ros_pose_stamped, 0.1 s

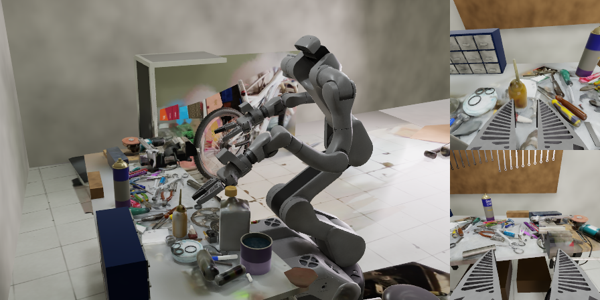R 335 -265 180, 92 -2 -38, -2 -100 0, 119. L 617 275 126, 85 6 -52, 4 -100 -5, 42. Camera 1030 1679 855, -33 -88 -34, -94 35 0
right_pose: {position: {x: 0.3348, y: -0.2652, z: 0.1795}, orientation: {x: 0.832, y: -0.009, z: 0.555, w: 0.004}}
right_gripper: {position: 0.1185}
left_pose: {position: {x: 0.6168, y: 0.2753, z: 0.1262}, orientation: {x: -0.872, y: -0.005, z: -0.489, w: 0.034}}
left_gripper: {position: 0.0423}

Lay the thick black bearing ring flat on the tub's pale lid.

left_pose: {position: {x: 0.6035, y: 0.2482, z: 0.1151}, orientation: {x: -0.878, y: 0.070, z: -0.474, w: -0.004}}
left_gripper: {position: 0.0430}
